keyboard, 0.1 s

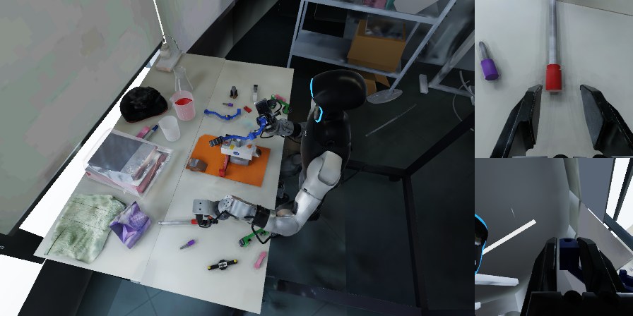R 79 595 526, -34 -83 -44, -89 43 -14, 18. L -136 868 290, -69 73 1, 0 -1 100, 34. Camera 902, 0 85 53, 100 0 0

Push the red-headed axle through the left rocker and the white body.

R> x18 L> a4 f4
